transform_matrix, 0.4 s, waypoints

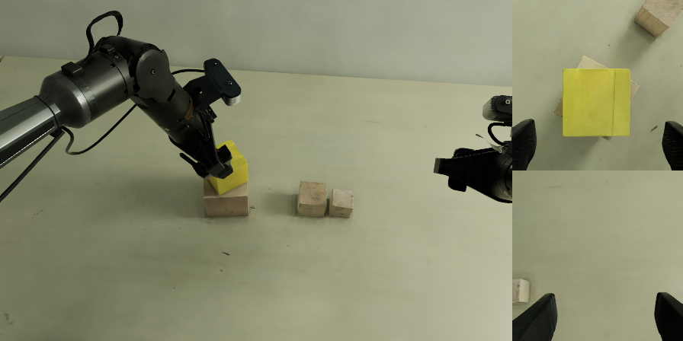R 337 -326 222, 60 -4 -80, -8 -100 -1, 71. L 364 69 183, 20 -28 -94, -80 -59 1, 91. Camera -11 -45 702, 55 6 -83, 11 -99 0
right matrix: 0.799 -0.080 0.596 0.337 -0.068 -0.997 -0.043 -0.326 0.597 -0.006 -0.802 0.222; gripper: 0.071
left matrix: 0.561 -0.804 0.196 0.364 -0.753 -0.594 -0.282 0.069 0.343 0.011 -0.939 0.183; gripper: 0.091

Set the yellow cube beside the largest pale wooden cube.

right matrix: 0.799 -0.080 0.595 0.337 -0.067 -0.997 -0.044 -0.326 0.597 -0.005 -0.802 0.223; gripper: 0.072
left matrix: 0.594 -0.787 0.164 0.381 -0.755 -0.616 -0.225 0.054 0.278 0.010 -0.961 0.124; gripper: 0.092
